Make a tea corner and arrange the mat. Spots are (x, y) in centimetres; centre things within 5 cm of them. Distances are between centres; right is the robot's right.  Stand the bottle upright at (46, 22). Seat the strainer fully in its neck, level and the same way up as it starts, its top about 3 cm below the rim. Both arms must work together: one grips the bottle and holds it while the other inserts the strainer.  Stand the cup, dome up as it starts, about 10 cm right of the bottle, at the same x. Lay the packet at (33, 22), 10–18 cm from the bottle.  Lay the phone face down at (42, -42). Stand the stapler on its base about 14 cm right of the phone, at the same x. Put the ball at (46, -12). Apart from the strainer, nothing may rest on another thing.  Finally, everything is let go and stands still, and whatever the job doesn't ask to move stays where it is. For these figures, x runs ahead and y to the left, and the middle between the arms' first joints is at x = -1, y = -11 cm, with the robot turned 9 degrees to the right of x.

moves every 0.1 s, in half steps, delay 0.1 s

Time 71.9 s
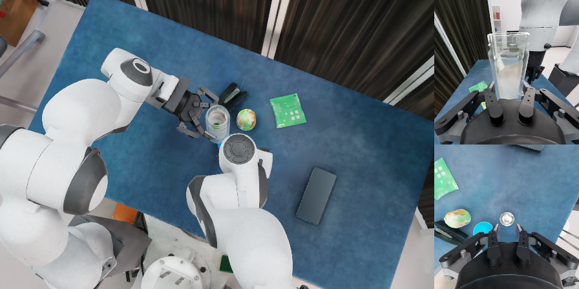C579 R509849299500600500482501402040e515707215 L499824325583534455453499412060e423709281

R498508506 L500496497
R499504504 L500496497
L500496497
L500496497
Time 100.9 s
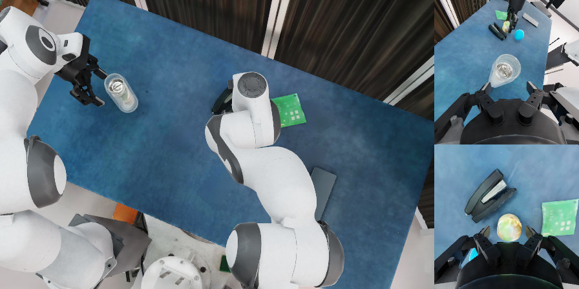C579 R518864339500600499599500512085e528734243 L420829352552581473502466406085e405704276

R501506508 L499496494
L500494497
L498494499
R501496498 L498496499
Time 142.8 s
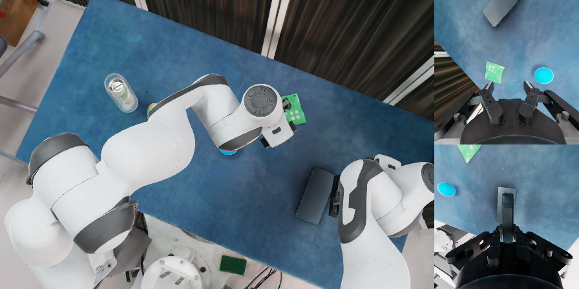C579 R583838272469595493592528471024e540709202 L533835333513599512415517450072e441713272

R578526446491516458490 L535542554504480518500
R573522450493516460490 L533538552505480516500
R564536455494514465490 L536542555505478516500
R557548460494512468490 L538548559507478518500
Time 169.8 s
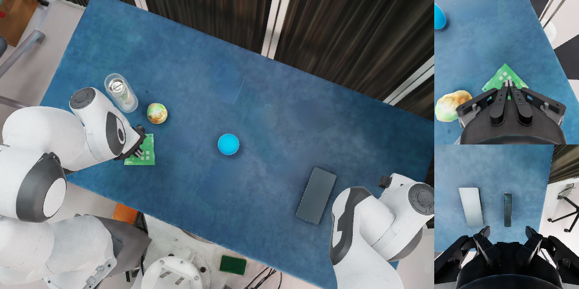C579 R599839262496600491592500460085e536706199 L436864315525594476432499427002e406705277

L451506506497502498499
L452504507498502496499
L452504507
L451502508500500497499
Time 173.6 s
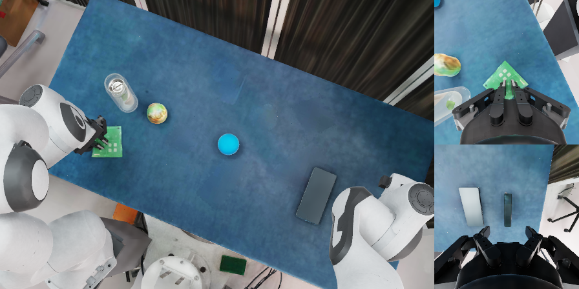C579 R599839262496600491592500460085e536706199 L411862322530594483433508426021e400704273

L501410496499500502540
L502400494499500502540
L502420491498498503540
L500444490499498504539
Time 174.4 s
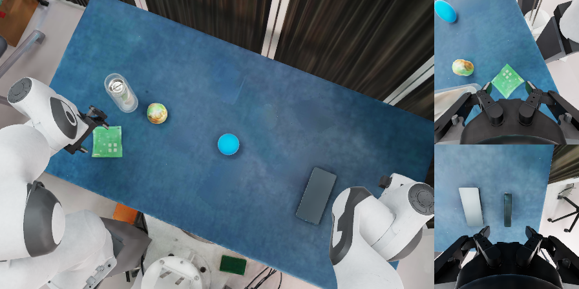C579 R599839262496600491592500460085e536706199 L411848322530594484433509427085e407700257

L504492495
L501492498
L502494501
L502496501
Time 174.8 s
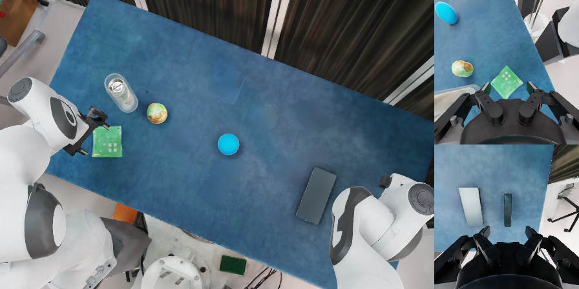C579 R599839262496600491592500460085e536706199 L411848321530594483433508426085e408700256

hold
hold
hold
hold
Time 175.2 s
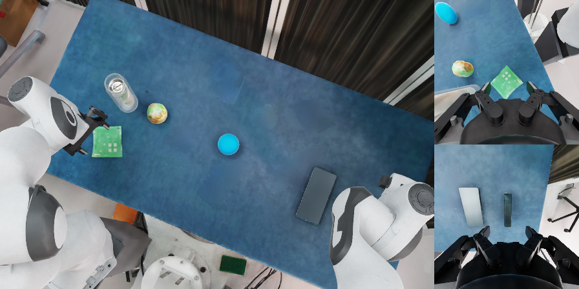C579 R599839262496600491592500460085e536706199 L411847321530594483433508426085e408699256

hold
hold
hold
hold
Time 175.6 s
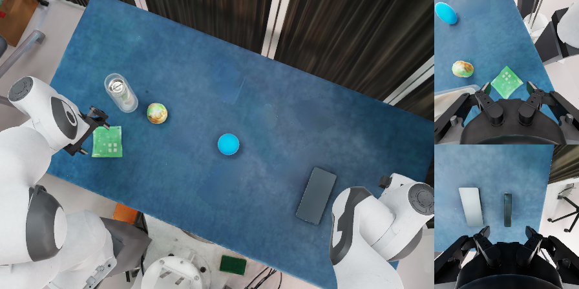C579 R599839262496600491592500460085e536706199 L411847321530594483433508426085e408699256

hold
hold
hold
hold
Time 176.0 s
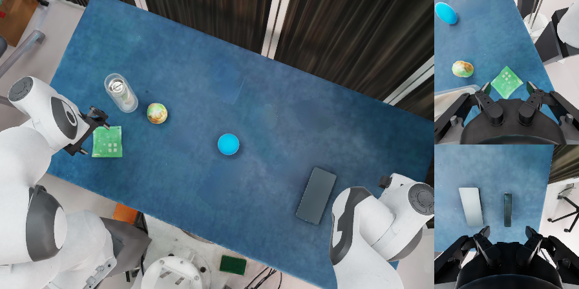C579 R599839262496600491592500460085e536706199 L411847321530594483433508426085e408699256

hold
hold
hold
hold
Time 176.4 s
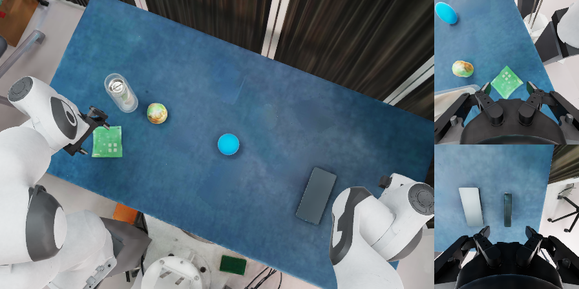C579 R599839262496600491592500460085e536706199 L411847321530594483433508426085e408699256

done
